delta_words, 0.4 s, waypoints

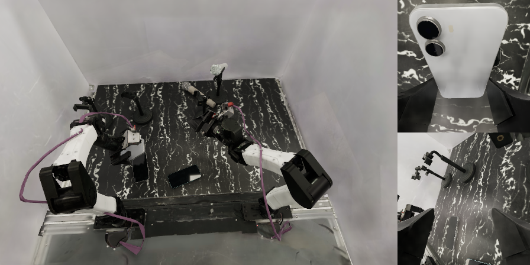R -4 732 509, -61 16 78, 57 77 29, 90. L -304 813 400, 57 81 10, 17 -1 -98, 71. Camera 928, 0 85 53, 100 0 0

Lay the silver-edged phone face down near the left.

R left 5 up 20 away 24 tipnear 3 cw 11 tipleft 11 close 1 L left 63 down 28 near 11 tipnear 6 ccw 3 tipleft 12 close 41
